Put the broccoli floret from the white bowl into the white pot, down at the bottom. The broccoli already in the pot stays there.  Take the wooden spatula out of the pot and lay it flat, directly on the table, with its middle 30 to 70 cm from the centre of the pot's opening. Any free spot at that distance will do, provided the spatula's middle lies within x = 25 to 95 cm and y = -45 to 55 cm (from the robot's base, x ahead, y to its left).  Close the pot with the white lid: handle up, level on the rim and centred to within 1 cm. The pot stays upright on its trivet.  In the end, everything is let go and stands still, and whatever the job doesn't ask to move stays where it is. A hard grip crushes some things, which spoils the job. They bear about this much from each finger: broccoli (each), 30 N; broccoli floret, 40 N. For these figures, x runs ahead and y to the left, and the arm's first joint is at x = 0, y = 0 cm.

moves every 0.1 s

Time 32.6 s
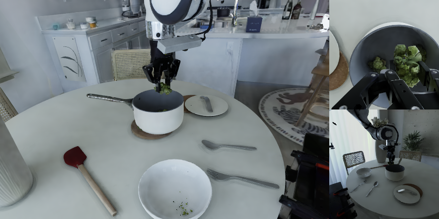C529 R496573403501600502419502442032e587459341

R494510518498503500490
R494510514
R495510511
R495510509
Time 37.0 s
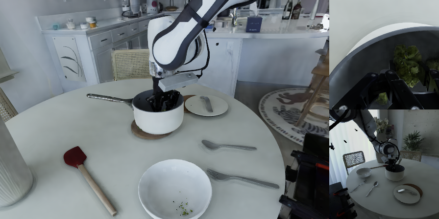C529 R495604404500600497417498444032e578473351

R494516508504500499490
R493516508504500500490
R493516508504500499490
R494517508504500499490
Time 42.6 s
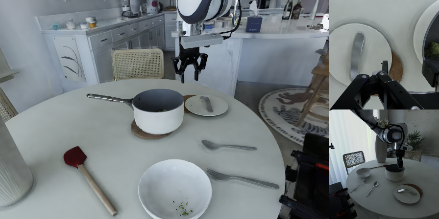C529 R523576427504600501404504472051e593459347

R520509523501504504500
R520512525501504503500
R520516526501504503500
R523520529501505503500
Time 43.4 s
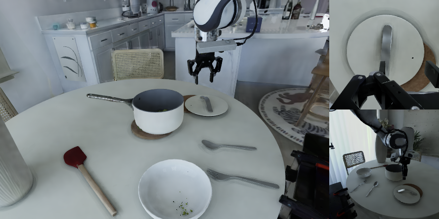C529 R539583439504600501401504483058e596460351

R508522522501502503500
R506519520501502503500
R500514517502501503500
R498512516502500503500
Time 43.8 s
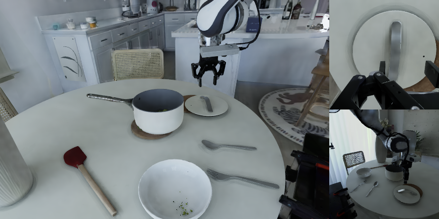C529 R544588442504600501401504487058e596462354

R497512515502500503500
R498512515501500503500
R499513516501500503500
R500513516501500503500
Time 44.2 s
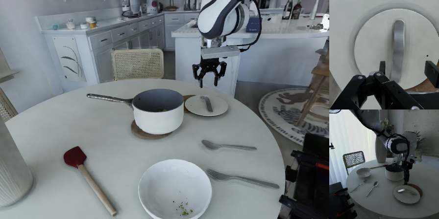C529 R545589443504600501401504488058e596463355

R499513517502500503500
R497511516502500503500
R495509514502500503500
R493507512501499503500
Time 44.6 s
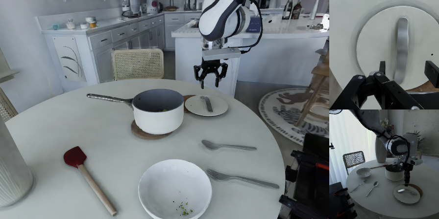C529 R546591444504600501401504489058e596463356

R493506512501499503500
R493506512501499503500
R493506512501499503500
R494505511
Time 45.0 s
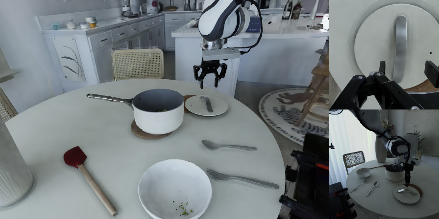C529 R546591445502600501401502489058e596464356

R496504509
R497503505
R498501502
hold
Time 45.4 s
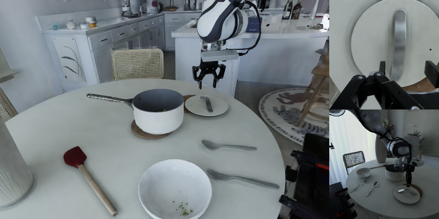C529 R545593447501600502401502488058e595466357

R500498499
R500498498
R501498498
R501499498
R501499498
R501499498
R501499498
R501499498
R501499498
R501499498
R501499498
R501499498
R501499498
R501499498
R501499498
R501510498
R500521498
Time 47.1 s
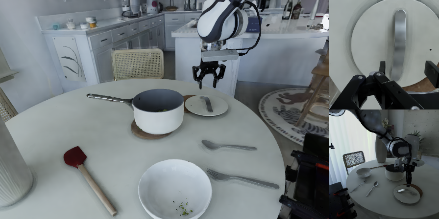C529 R545593446501600502401502488058e595466358

R500530499
R498534502
R496533504
R495530505
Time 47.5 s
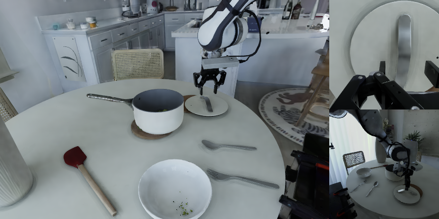C529 R546600445502600501401502488058e594468359

R495521506
R494517506
R494515506
R494515507
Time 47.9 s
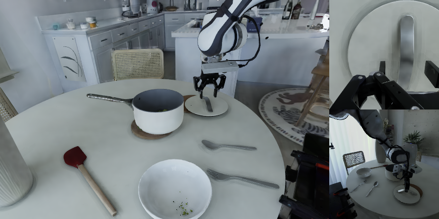C529 R546604445502600501401502488058e593470361

R494516507
R494517507
R494517507
R493514507501500500487
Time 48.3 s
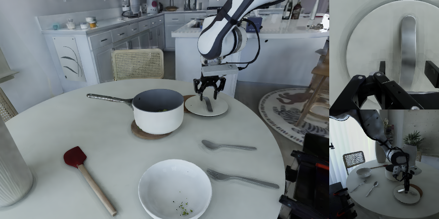C529 R546607445502600501401502488056e592471361

R493511507501500500487
R493509508501500501490
R492507508
R492507508
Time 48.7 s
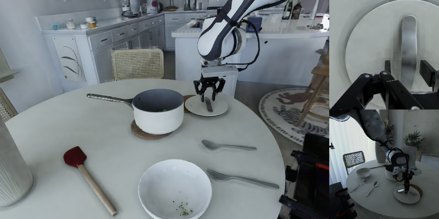C529 R546608445502600501401502488044e592472362

R493507507
R495506504
R496504502
R498501501
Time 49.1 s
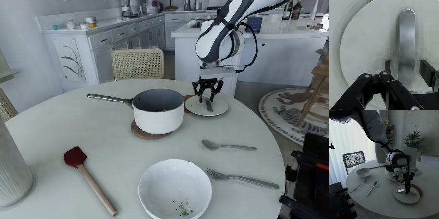C529 R545610447501600502401502488044e591474363

hold
R501498499500500500491
R501498498500500500491
R502498498500500500493
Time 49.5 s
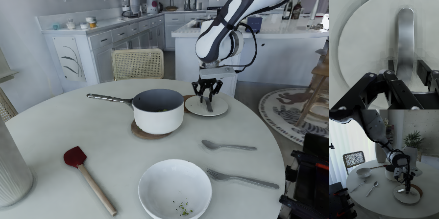C529 R544610447501600502401502488035e591474363

R502498498
R502498498
R502498498
R502498498
R502498498
R502498498
R502498498
R501499498500500499465
R501499498500500500465
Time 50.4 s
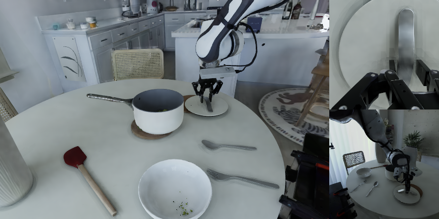C529 R544609447501600502401502488028e591474363

R501500499500500500468
R501500499500500500477
R500500500500500499477
R500500500500500499477
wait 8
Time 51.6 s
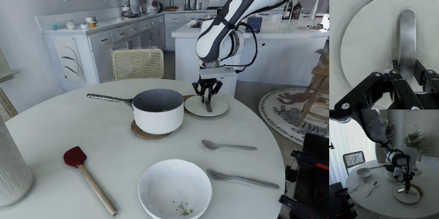C529 R544609446501600502401501488023e591473363

hold
hold
R502500501
R502488501
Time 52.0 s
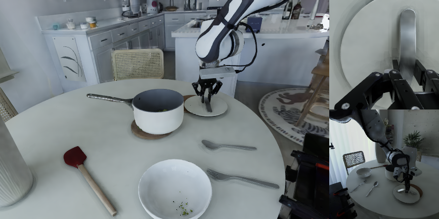C529 R544609446502600502401502488023e591473362

R502476501
R501454502
R500435503
R499419503
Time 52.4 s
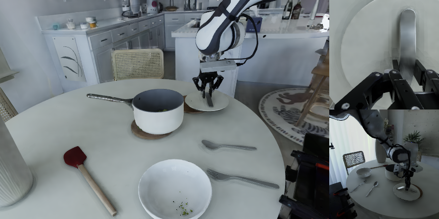C529 R545600446503600501401503488023e593469360

R498412502501500502490
R490415495
R482421489
R471444482
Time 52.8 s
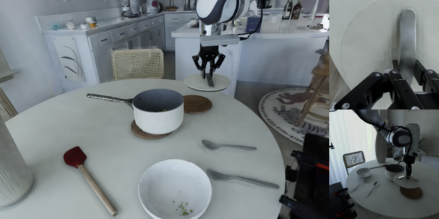C529 R542576444502600501401502489023e597460352

R463464478500500501490
R458479476
R456490477
R455494479
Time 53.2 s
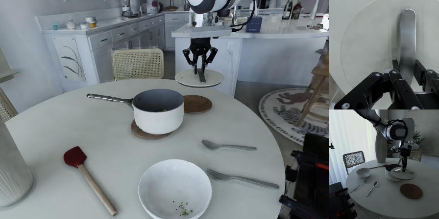C529 R531570436503600501401503489023e596458347

R455495480
R466495489
R465496490
R463497489
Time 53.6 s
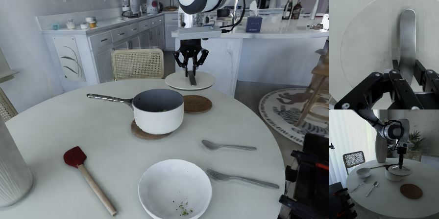C529 R521570429503600501401503489023e593458345

R457498486
R464498490
R462498488500499502490
R460499488
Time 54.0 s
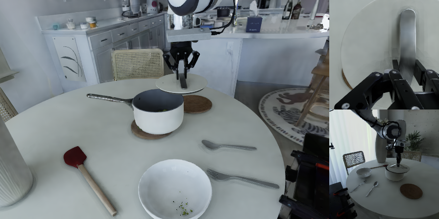C529 R512570422503600501401503489023e590459344

R456499485
R463499490
R464502491
R467504493
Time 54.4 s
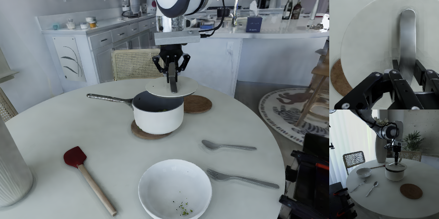C529 R503571417502600501401502488023e586461343

R469506494
R470506495
R473504496
R479501500
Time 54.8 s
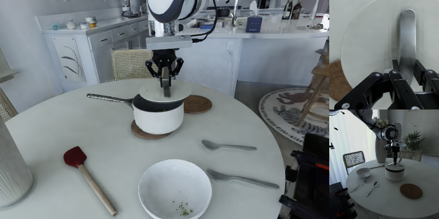C529 R497574413503600501401503488023e583463343

R481500501
R483500502
R483501501
R483501500
